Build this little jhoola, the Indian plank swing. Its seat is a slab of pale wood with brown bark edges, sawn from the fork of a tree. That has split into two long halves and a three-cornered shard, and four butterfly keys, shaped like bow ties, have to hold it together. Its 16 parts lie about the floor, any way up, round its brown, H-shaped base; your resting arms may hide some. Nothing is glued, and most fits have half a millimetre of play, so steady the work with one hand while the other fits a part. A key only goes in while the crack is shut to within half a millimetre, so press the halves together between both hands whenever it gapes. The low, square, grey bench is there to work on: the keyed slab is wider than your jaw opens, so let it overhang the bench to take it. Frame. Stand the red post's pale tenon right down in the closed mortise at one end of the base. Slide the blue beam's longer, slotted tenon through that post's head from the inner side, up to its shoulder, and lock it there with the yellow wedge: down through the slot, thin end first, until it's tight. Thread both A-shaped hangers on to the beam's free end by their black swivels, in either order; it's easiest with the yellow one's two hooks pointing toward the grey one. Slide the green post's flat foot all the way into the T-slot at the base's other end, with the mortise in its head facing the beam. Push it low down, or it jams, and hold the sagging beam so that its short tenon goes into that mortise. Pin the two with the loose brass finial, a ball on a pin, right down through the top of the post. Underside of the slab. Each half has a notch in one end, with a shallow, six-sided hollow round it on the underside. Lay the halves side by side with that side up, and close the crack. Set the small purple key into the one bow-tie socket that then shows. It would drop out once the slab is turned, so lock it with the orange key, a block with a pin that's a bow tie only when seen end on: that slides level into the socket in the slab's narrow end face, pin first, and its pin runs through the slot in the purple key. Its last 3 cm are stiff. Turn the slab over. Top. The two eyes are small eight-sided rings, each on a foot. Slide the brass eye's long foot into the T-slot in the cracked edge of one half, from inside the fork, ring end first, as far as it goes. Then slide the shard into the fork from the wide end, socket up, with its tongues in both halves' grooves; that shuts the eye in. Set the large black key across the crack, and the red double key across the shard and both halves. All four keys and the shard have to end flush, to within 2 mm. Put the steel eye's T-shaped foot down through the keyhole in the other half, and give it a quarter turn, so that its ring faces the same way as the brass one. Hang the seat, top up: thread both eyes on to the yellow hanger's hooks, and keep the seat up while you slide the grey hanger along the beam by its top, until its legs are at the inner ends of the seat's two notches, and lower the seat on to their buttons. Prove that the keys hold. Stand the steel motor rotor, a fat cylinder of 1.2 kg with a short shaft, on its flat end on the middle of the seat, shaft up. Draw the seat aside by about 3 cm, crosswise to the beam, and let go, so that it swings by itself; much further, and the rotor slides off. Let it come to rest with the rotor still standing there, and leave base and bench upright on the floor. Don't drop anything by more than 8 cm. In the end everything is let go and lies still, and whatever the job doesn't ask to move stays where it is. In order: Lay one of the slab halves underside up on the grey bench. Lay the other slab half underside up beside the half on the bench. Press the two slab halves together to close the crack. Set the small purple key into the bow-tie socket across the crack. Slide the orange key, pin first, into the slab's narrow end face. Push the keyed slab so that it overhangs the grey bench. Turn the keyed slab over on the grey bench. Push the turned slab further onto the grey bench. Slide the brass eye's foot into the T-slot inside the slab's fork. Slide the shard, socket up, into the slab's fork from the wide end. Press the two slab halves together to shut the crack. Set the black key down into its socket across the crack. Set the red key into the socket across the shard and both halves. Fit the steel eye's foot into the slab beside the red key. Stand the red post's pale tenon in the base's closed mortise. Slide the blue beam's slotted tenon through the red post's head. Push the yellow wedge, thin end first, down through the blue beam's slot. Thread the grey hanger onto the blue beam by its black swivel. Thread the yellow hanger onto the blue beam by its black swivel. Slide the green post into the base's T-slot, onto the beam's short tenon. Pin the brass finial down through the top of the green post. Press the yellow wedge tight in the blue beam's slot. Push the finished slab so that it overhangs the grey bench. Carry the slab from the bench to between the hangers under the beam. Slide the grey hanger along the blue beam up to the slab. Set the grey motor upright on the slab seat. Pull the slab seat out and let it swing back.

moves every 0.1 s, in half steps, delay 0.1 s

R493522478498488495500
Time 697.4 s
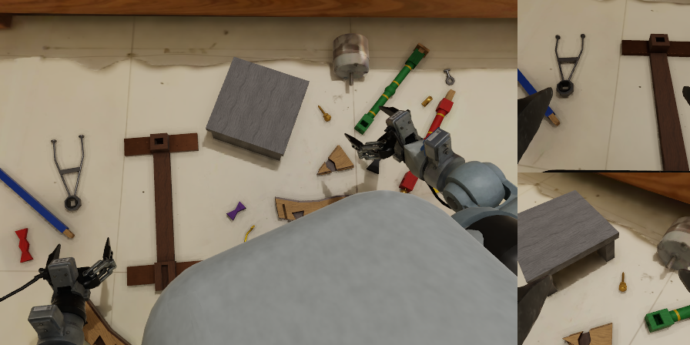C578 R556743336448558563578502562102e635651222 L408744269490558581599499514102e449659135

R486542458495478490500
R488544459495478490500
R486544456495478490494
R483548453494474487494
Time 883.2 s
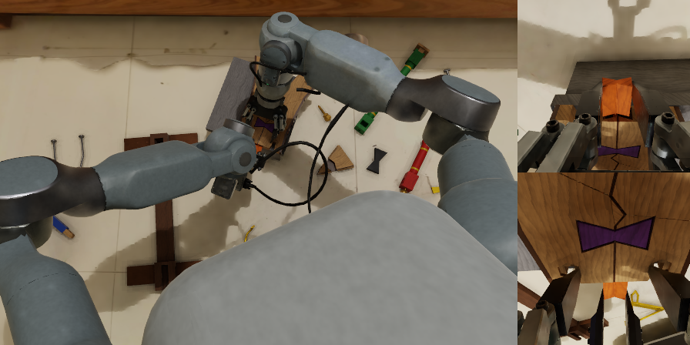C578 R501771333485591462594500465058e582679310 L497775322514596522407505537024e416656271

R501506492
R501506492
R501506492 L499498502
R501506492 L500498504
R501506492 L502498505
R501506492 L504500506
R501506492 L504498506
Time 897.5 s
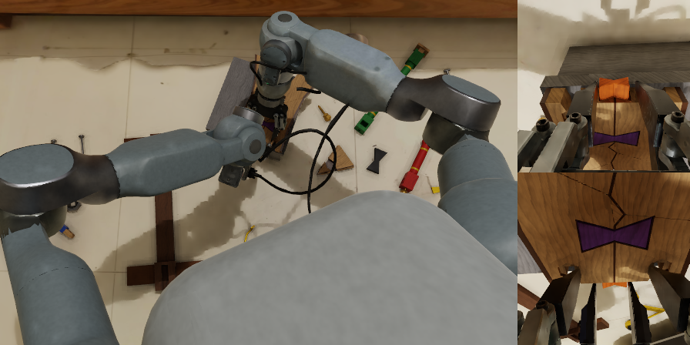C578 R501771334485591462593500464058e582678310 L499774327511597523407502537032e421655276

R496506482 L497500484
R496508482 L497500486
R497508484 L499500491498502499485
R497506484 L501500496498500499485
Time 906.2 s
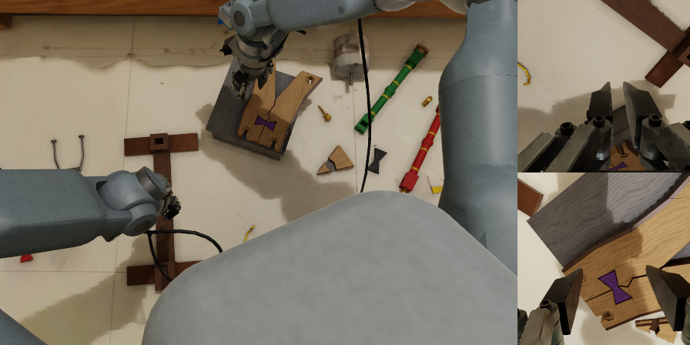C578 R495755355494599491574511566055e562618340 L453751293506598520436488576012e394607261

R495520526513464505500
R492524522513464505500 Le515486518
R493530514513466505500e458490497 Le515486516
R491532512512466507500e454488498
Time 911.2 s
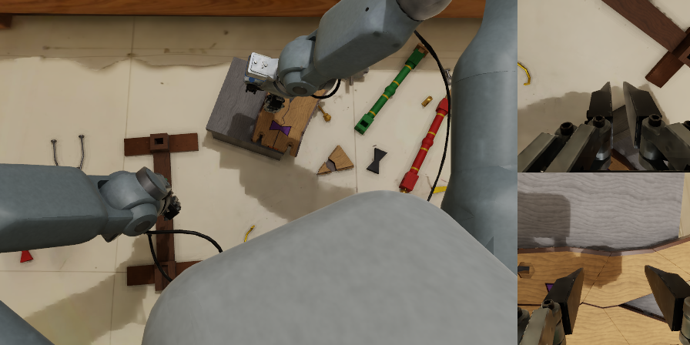C578 R507758355481595523522481596052e566608339 L453751293506598520436488576012e397605264

R544446427529480509500e566488490
R543454431529482509500
R541460436529480509500
R544472444528480506500
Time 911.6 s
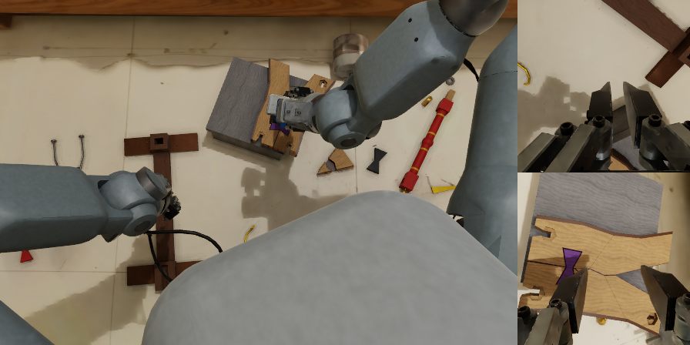C578 R515747344470585543511459590047e577605337 L453751293506598520436488576012e397605264

R549480448528482506500
R550490452528482506500e526554499
R553496456530484507500e531566497
R554504465530484507500
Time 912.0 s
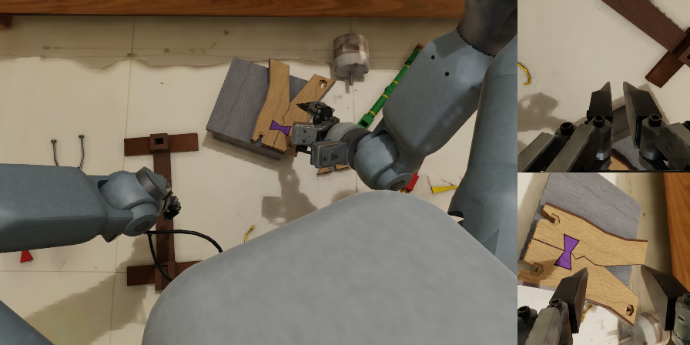C578 R523741337458571557502438579047e582612337 L453751293506598520436488576012e397605264

R553512466528482504500
R548518480530482505500e553580477
R544526484530482505500e569584468
R543534499532486506500
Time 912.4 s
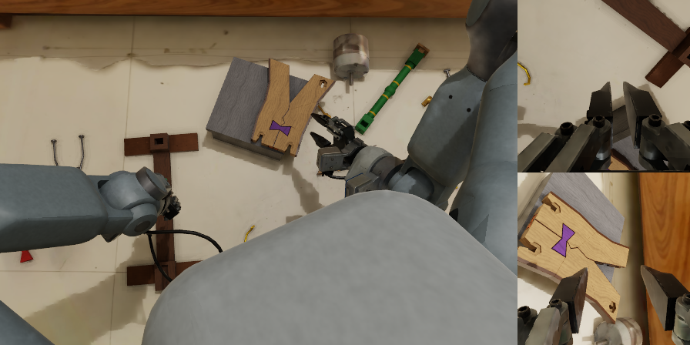C578 R531741332446554565497422562047e588627334 L453751293506598520436488576012e397605264

R530538505534482506500
R524550511532480506500e541584458
R520558516532480506500e560584443
R521566529534484506500
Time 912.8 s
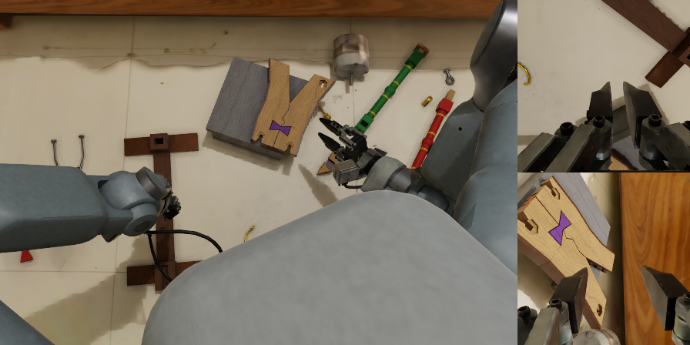C578 R535748334435535567495409542047e596644327 L453751293506598520436488576012e397605264

R513570533534484506500
R507548522522490504500e524562451
R507546522518492503500e516560452
R504550525519490505500
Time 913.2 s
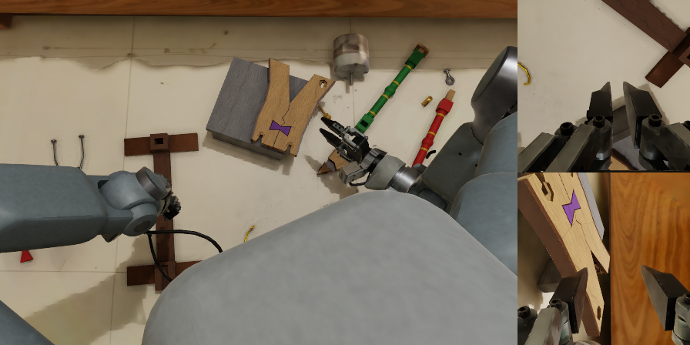C578 R537758339427519566496403523047e602659317 L453751293506598520436488576012e397605264

R504552525522490504500
R501530513514494503500e510544457
R507526511510496502500
R506526513510494502500
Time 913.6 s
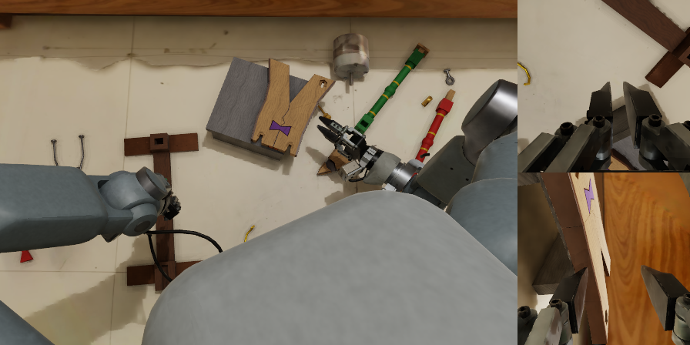C578 R537766342423509563498401511047e602670308 L453751293506598520436488576012e397605264

R500526511510494502500
R501522509508496501500
R500518504508496501500
R500516504506496500500
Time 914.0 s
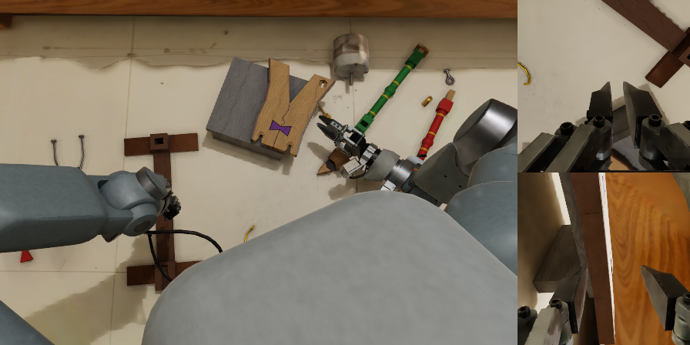C578 R537770345420504560499400505047e600676302 L453751293506598520436488576012e397605264

R502516505506498502500
R500516504506496502500e495530462
R502516505
R506510507
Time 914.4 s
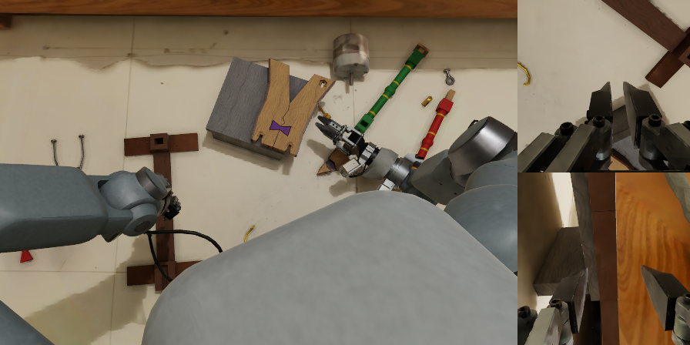C578 R537772346419500558500400501047e599681297 L453751293506598520436488576012e397605264

R500506500
R498504495
R498504495
R498504495
R500504496
R500504496
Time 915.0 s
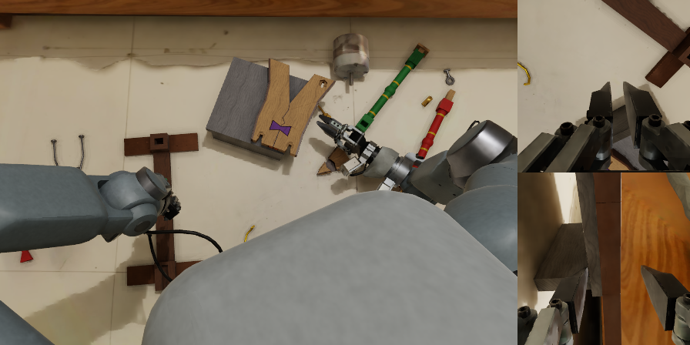C578 R538773346419500559500400500047e599682296 L453751293506598520436488576012e397605264

R499502497
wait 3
R486500510502500501500
R474502518
R477500517
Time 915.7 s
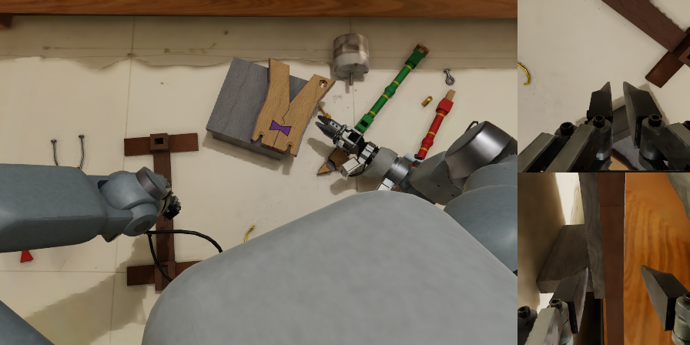C578 R536774347419500558500400500047e598683295 L453751293506598520436488576012e397605264

R482496519e501506492
R484498520e504506489
R490496522
R496498511
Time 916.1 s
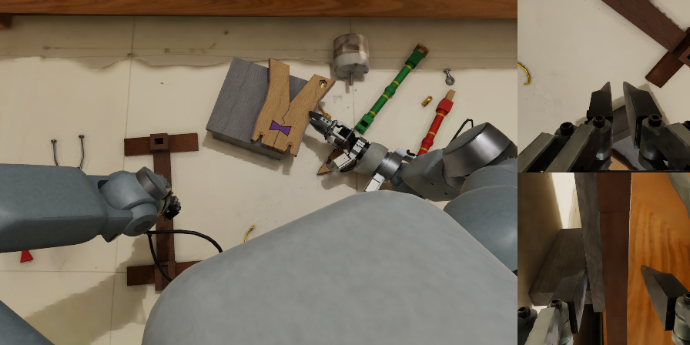C578 R531774350419500558500400500047e597684295 L453751293506598520436488576012e397605264

R493500506
R488498508
R485498512e502506490
R486496514e502506488
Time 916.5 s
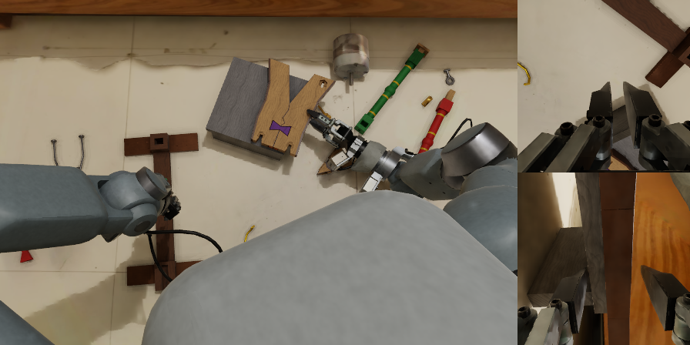C578 R529774351418500558500400500047e597684295 L453751293506598520436488576012e397605264

R496498516
R499500508502500501472
R499500502500500500472
R500498500500500500481
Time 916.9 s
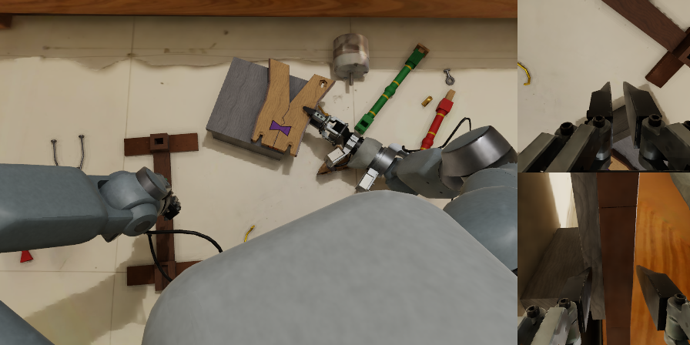C578 R528774353419500558500400500032e597685294 L453751293506598520436488576012e397605264

R502498501500500500495
hold
hold
hold
R504500501500500500480
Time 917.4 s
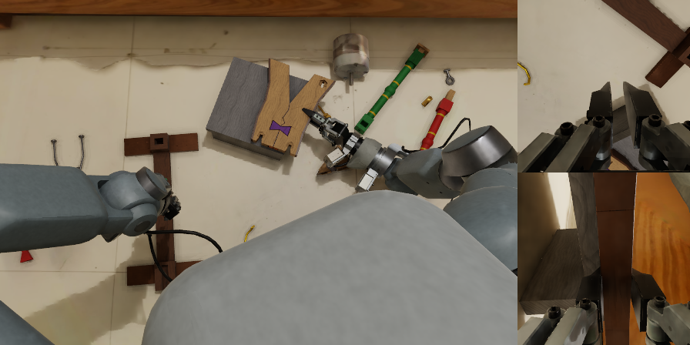C578 R528773352419499558500400500020e597685294 L453751293506598520436488576012e397605264

R502500501500500500480
R502500501500500500481
R502500501500500500481
R502500501500500500481
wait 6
R500476500
R500452500
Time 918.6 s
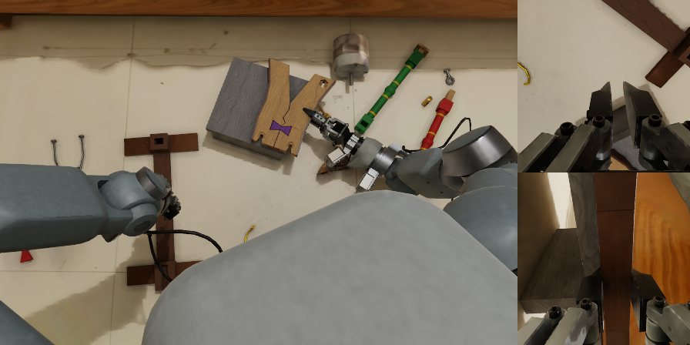C578 R528773352419500558500400500020e599683294 L453751293506598520436488576012e397605264

R491424512492504505490
R476410519483508511490
R469406527474514514490e574428508
R465412532468516516490e566434499
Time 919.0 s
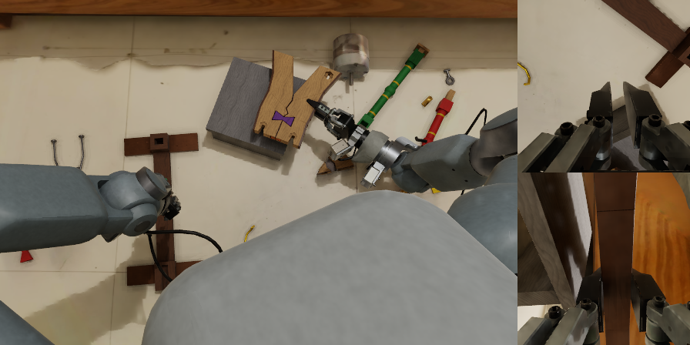C578 R529762355421506562500400509020e611671299 L453751293506598520436488576012e397605264

R464412534467516520490
R465420530466514517490
R468424529467514515490
R469426527465512513490
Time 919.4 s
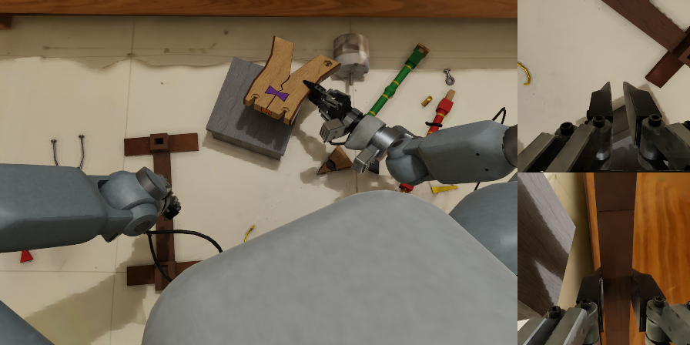C578 R526750362429517568510406533020e622658299 L453751293506598520436488576012e397605264

R468434522465510513490
R470434523466510511490
R471442519466508511490
R473442520466506511490
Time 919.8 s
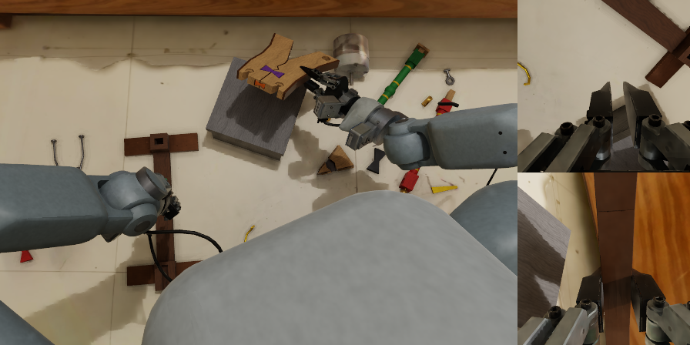C578 R523742366434533567518420557020e628646300 L453751293506598520436488576012e397605264

R476448519464506510490
R477450517466506511490
R475454514466506511490
R480460514466506511490
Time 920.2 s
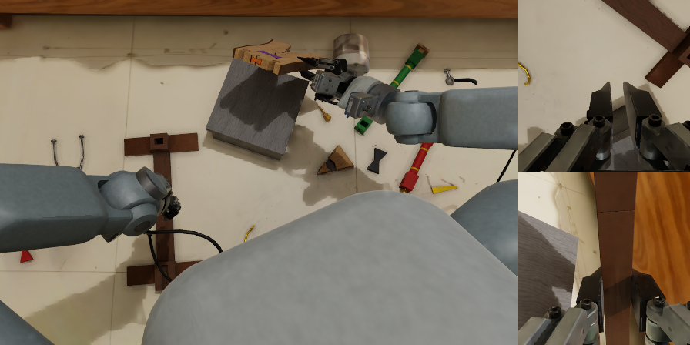C578 R521736368435548559525440576020e632638299 L453751293506598520436488576012e397605264

R482464513468504512490
R483470511468504512490
R486474510466506511490
R488476510467506513490
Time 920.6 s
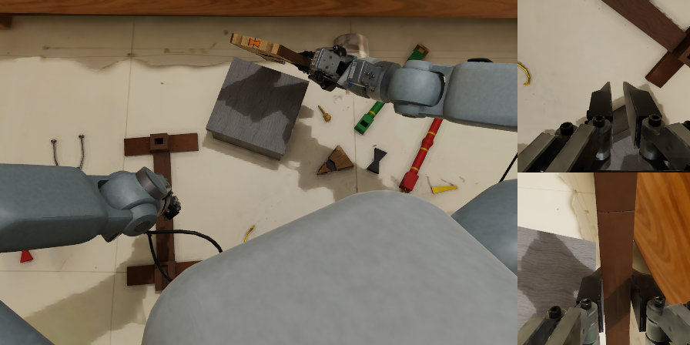C578 R520733368434558547532465588020e633634299 L453751293506598520436488576012e397605264

R490480509467508513490e501504496
R493488506467508513490e501508496
R493492502467508515490
R494498500467508515490
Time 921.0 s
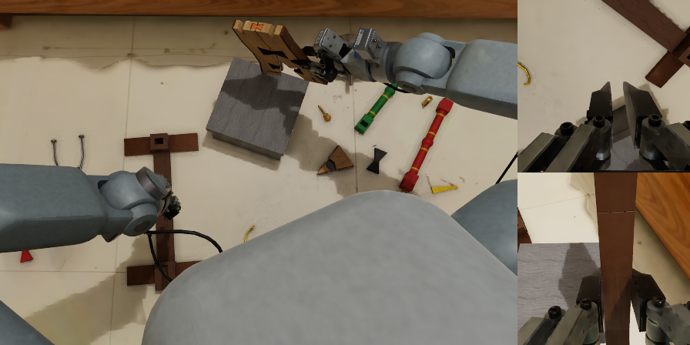C578 R519732368431563535539492592020e633634298 L453751293506598520436488576012e397605264

R494500500468508518490
R493498502468508518490
R494502500468510518490
R494504498468510518490
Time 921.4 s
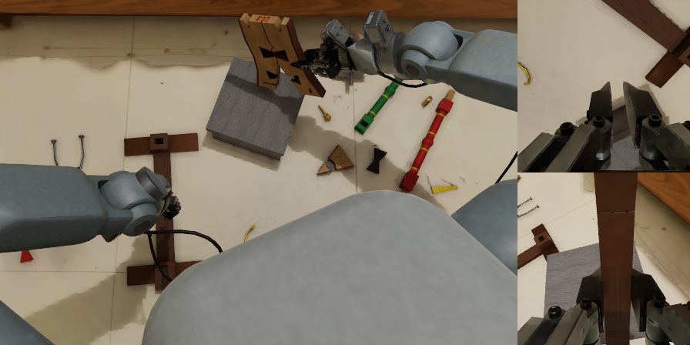C578 R519733366425562523544520588020e632635299 L453751293506598520436488576012e397605264

R496508494468510518490
R499512491468510518490
R499514491467510520490
R498514489467512520490
